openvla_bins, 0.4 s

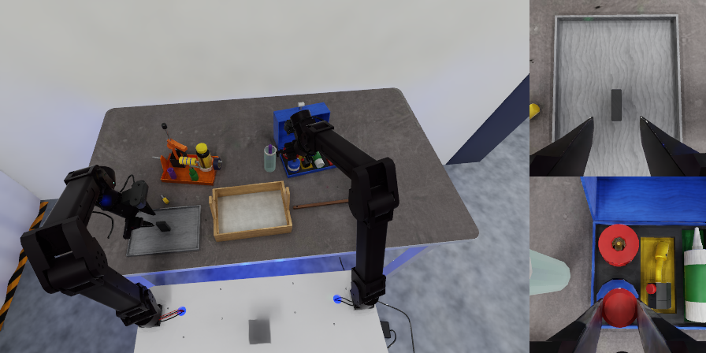R 113 -82 989, -12 13 98, 97 -21 14, 27. L -353 133 856, 42 47 78, 10 83 -55, 37. Camera 881, -1 -55 -83

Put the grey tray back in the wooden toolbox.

128 130 131 128 128 128 0 128 128 128 128 128 128 106
